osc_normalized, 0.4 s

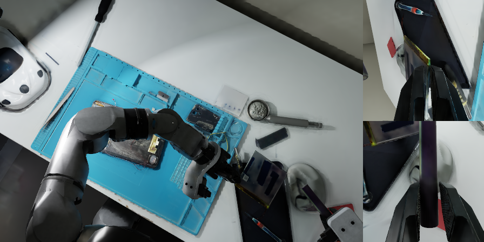R 255 -283 114, 36 48 -80, 90 -41 16, 18. L 230 -91 64, -7 -79 -61, 4 60 -80, 5. Camera 153 0 861, 17 9 -98, 49 -87 0

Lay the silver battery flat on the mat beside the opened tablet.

[0.000, 0.000, 0.000, 0.000, 0.000, 0.000, 1.00, 0.003, 0.015, 0.129, 0.009, -0.002, 0.005, 1.00]
